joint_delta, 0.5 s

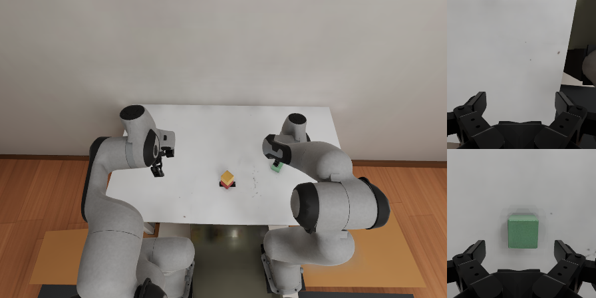R joints -5 -8 -2 -147 -1 140 76, 436 -297 92, 0 0 -100, -81 59 0, 85. L joints -1 -43 1 -144 -1 102 44, 327 248 301, 0 -3 -100, -100 -2 0, 85. Camera -119 29 1133, 52 -3 -85, -6 -100 0

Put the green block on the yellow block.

R498543501478503566499501
